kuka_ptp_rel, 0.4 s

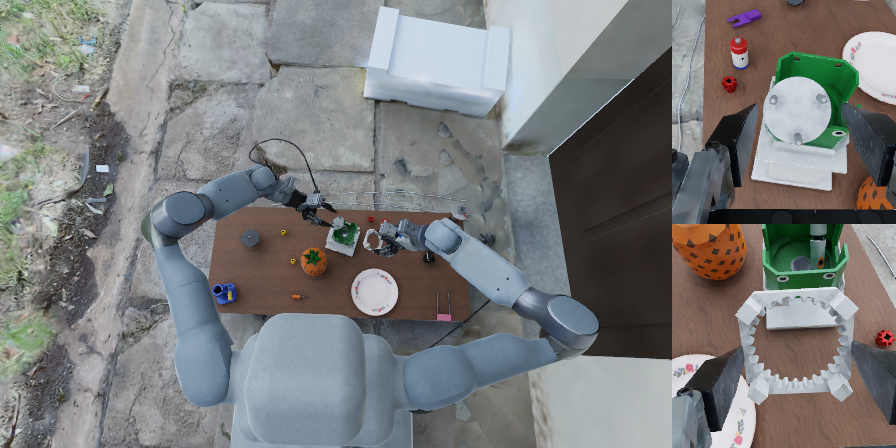R joints 12 19 -69 109 47 -26 -34, 408 -158 318, 16 55 -82, 96 -29 0, 70. L joints -31 -65 112 -68 -84 -20 52, 484 -10 320, -19 -78 -60, -98 16 11, 55. Camera 70 -38 1529, 31 1 -95, 3 -100 0

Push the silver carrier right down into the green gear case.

R: GRIP(57.1)
L: PTP_REL {A1 0.92, A2 -1.05, A3 -0.18, A4 0.38, A5 -0.04, A6 0.03, A7 -0.94}
L: GRIP(53.8)
